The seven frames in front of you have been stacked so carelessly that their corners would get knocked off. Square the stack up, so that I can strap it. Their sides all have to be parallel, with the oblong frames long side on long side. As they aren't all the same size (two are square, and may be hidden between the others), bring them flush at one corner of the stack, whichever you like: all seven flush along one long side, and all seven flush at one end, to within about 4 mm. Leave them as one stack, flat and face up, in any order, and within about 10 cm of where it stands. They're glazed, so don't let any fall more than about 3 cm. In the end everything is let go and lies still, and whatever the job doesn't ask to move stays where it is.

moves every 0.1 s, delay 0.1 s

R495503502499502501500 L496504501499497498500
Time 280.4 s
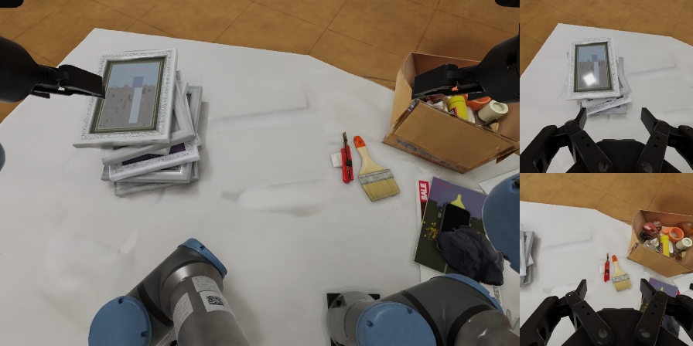C566 R571584326499587549600501499088 L418584326499586550600501500088

R490505505498503502500 L492508502497495497500
R488507506498504502500 L490510502497493496500
R489507506498503502460 L491510502497494496463
R488507506498504503460 L491509502497494496463
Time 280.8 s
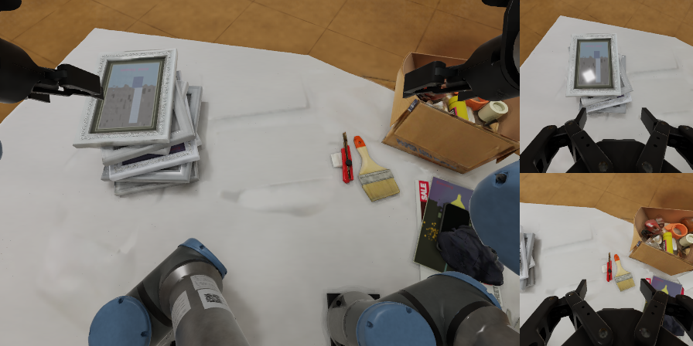C566 R568586327499588547600503495087 L416587326500588548600497506087

R487508507497504503460 L490511502497494496464
R486507508497504503460 L490510502497493496481
R487506507497503502460 L490509502497493496500
R487507507498504503460 L491509502497494496500
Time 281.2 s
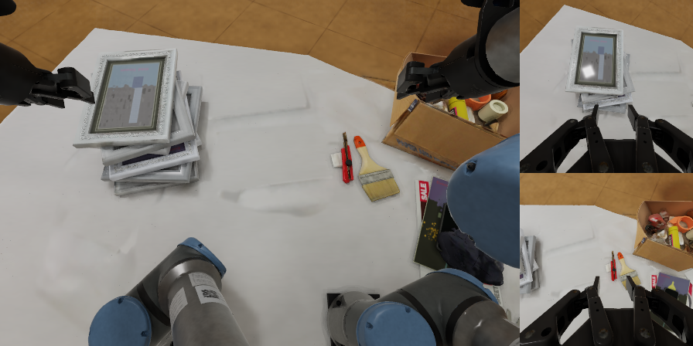C566 R564589330498590544599506490040 L413590327501590544599492514051

R487507506498504503467 L492507502498495497500
R487508507498504503483 L493507502498495497500
R486508507497504503493 L493508502497495497500
R486507507497504503500 L493508502497495497500
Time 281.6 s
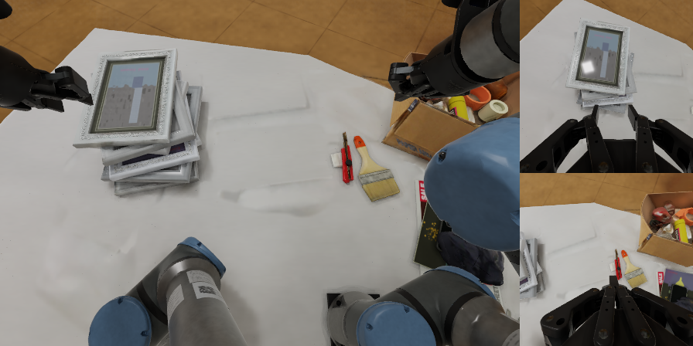C566 R559592332498591542598510485000 L410593328502591542597489520051

R486506507497504503500 L493507501498496497500
R487506507498504502500 L493507501498496498500
R487507507498504503500 L493507501498496498500
R487507507498504503500 L494508502498495497500
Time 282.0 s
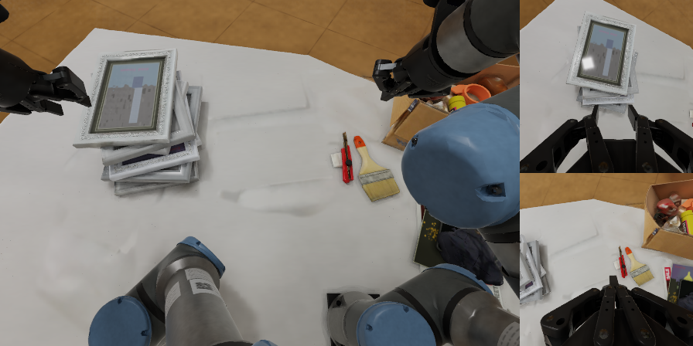C566 R554594334497592539597512480000 L407596328502592539596486526051

R486507507497504503500 L494507502498495497500
R486507507497504503500 L493507502498495497500
R486507507498504503500 L493507502498496497500
R487507507498504503500 L493506502498496497500
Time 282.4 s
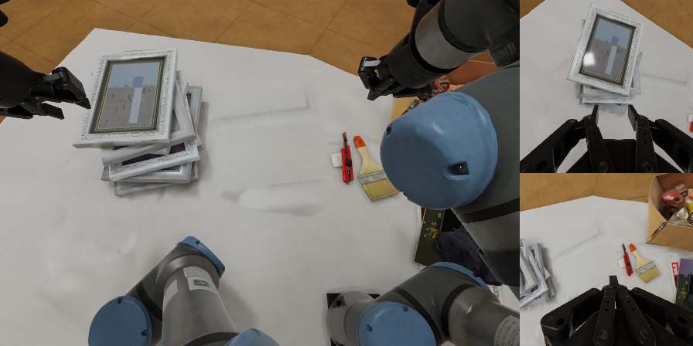C566 R549597337495593536595515474000 L405599329503593537593484532051

R486507507498504503500 L493506502498496497500
R490506506498503502500 L495505501498496498500
R489505506498503502500 L495505501498496498500
R488505506498503502500 L494505501498496498500
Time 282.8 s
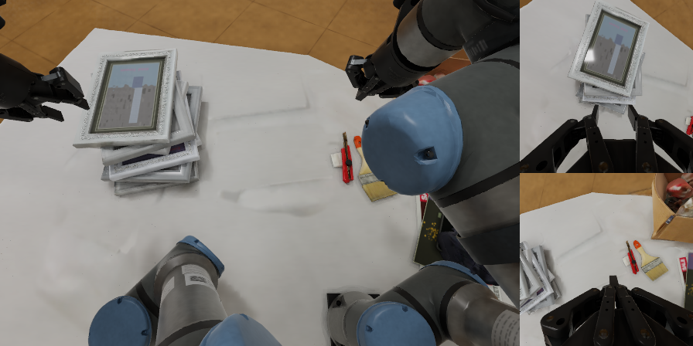C566 R545599339494594534594517469000 L403601329505594535591481537051

R486507507497504503500 L493506502498496498500
R486507507498504503500 L493506501498496497500
R486507507498504503500 L493506502498495497500
R486506507498504503500 L493506502498495497500
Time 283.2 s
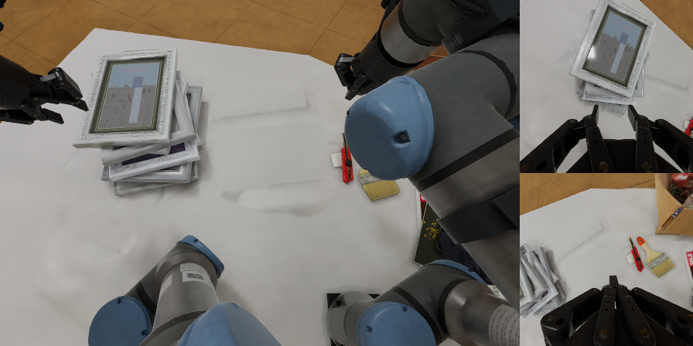C566 R541602341492595531591519464000 L401603330506594533589480542051

R487507507497504503500 L494507502498495498500
R489505506498503502500 L495505501498497498500
R489505505498503502500 L494505501498497498500
R488505506498504502500 L494505501498496498500
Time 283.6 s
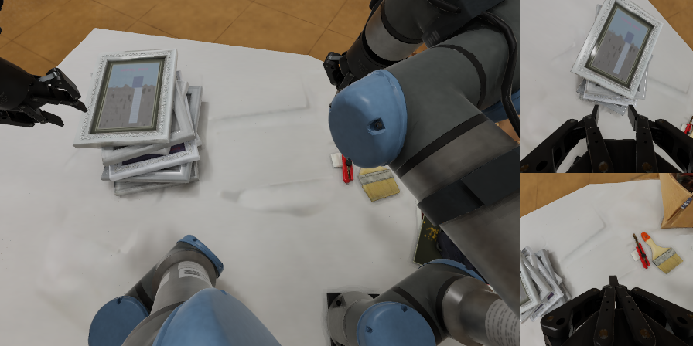C566 R536604343491595529589521460000 L399605330507595531586478547051

R486507507498505503500 L493506502498495498500
R486507508498504503500 L493506502498495497500
R486507507498504503500 L493507502498496497500
R486507507497504503500 L493506501498496497500
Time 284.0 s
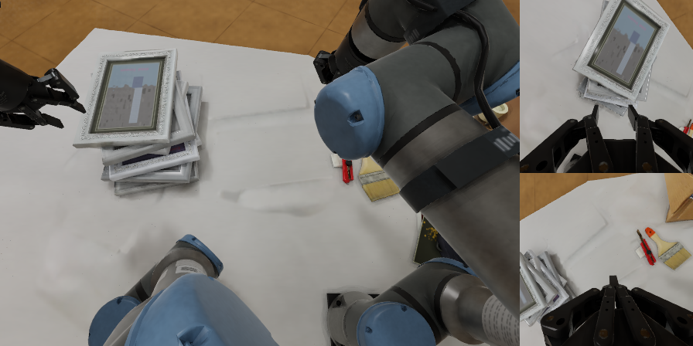C566 R532607346489596527586523454000 L397608331509595528582477552051

R486507507497504503500 L493506502498496498500
R489505506498503502500 L494505501499496498500
R490505506498503502500 L495505501499496498500
R488505506498503503500 L494505501499496498500
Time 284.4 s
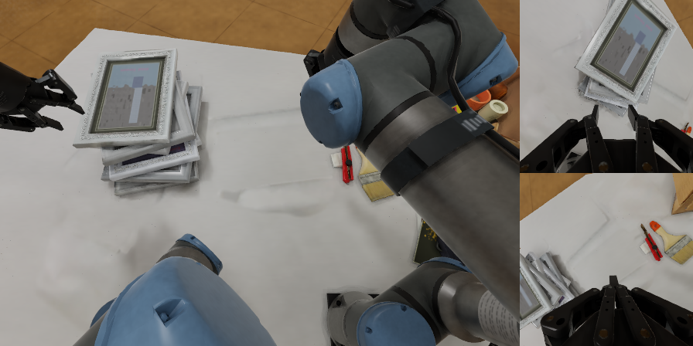C566 R528609348488596524583523450000 L395610331510596527579476556051

R486507507498504503500 L494507502498496497500
R487507507498504503500 L493507502498496497500
R487507507498504503500 L493507502497495497500
R486507507497504503500 L493506502498495497500
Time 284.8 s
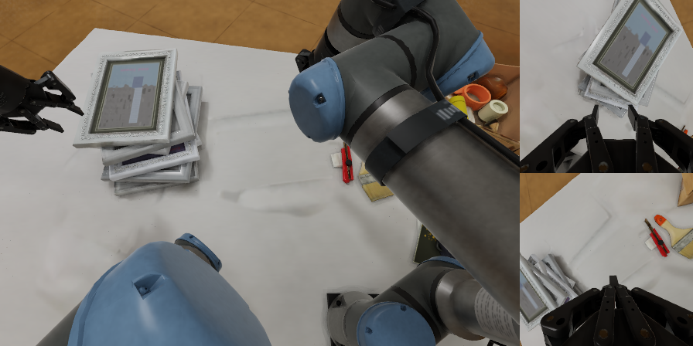C566 R523611350485596522580525445000 L393612332513596525575474561051

R487507507497505503500 L493506502498495497500
R489505506498503502500 L495505501499497498500
R489505506498503502500 L495505501498497498500
R488505506498503502500 L494505501498496498500
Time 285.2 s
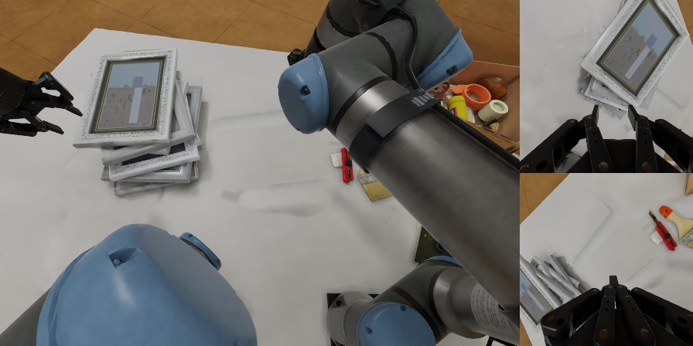C566 R519614352483597520576526441000 L391614332514596524571473565051

R486507507498504503500 L493506502498495497500
R486507507498504503500 L493507502498495497500
R486507507498504503500 L493507502498496497500
R486507507497504503500 L494507502497496498500
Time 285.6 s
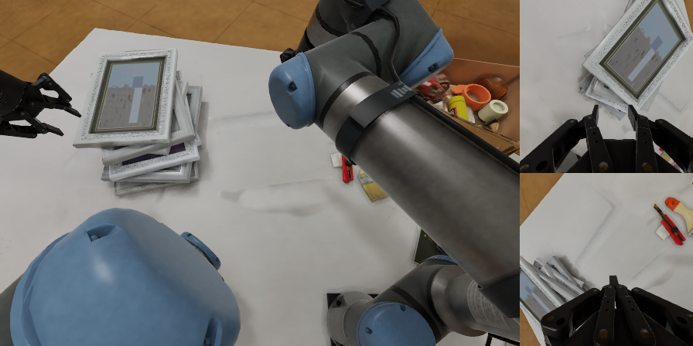C566 R514616355481596518573526436000 L389617333516596522567473569051

R486507507497504503500 L494506502498496498500
R489505506498504502500 L495505501498496498500
R489505506498504502500 L494504501499496498500
R488506506498503502500 L494505502498496498500
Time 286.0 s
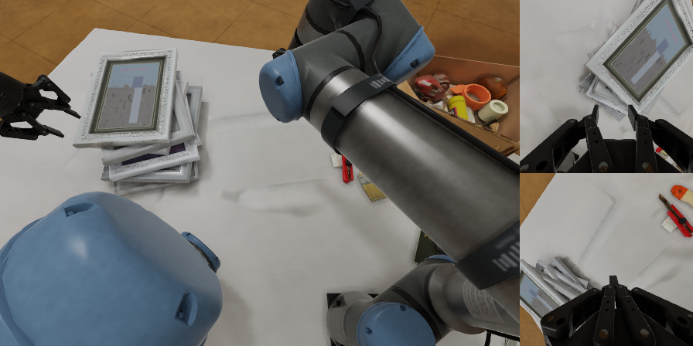C566 R510619357479596516568526432000 L387619334518596520562473573051

R486508507498504503500 L493506502498496497500
R486507507498504503500 L493507502498496497500
R486507507498504503500 L494507501498495497500
R486507507497504503500 L494507502498495497500
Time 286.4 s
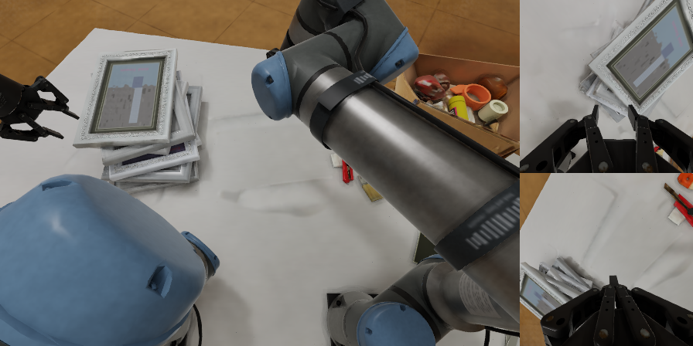C566 R505621359477596515564527428000 L385621334520596519558473577051

R486507507497504503500 L493506502498495497500
R489505506498503502500 L494505502498497498500
R489506506498503502500 L495505502498497498500
R488506506498503503500 L494505502498496498500
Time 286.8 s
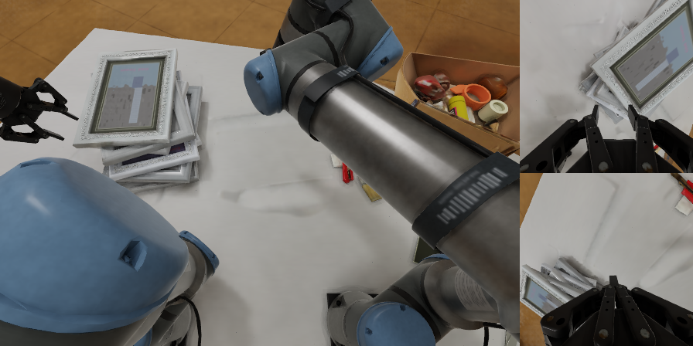C566 R501624361474596513560526424000 L383623335522596518553473580051

R486507507498504503500 L494506502498495497500
R487507507498504503500 L493506502498495497500
R486507507498505503500 L494507502498496497500
R486507507497504503500 L494507502498496498500
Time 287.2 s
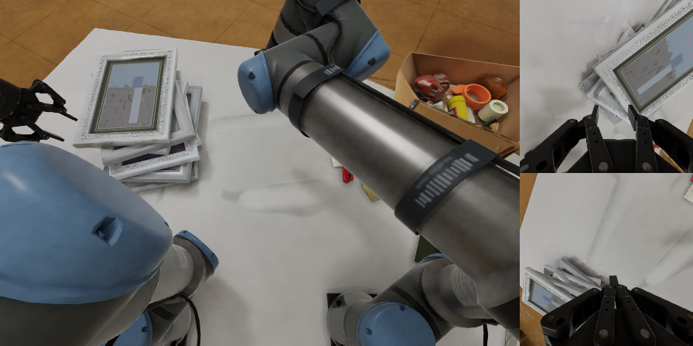C566 R496626364472595512555526421000 L381626335525596516548473584051

R486507507497504503500 L494507502498496498500
R489505506498503502500 L494505501498496498500
R489506506498503502500 L494505501498496498500
R488506506498503502500 L494505501498496497500
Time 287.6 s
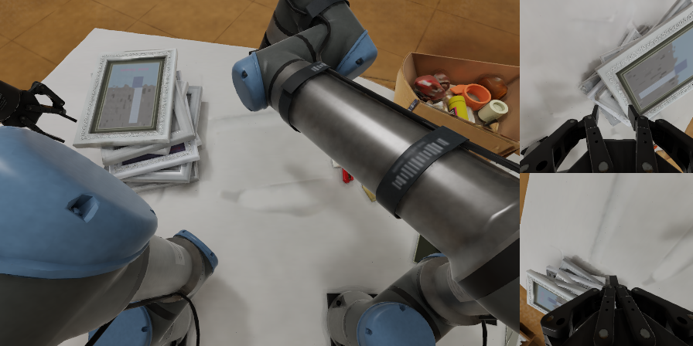C566 R492628366469595510550525417000 L379628336526595515543474587051

R486508507498504503500 L493507502498496497500
R486507507498504503500 L493507502498495497500
R486507507498504503500 L494507502498495498500
R486507507497504503500 L493506503498495498500
